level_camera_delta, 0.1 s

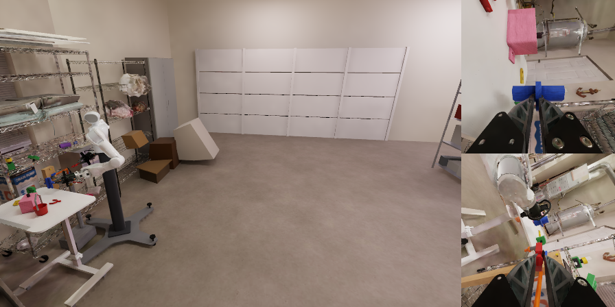R -1494 927 2171, -22 16 -96, -40 -92 -6, 13. L -1515 956 1836, -71 0 -71, -6 -100 6, 9. Camera 1026, 0 35 94, 100 0 0

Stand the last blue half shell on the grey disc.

R500500500500500500487 L494490517486502489491
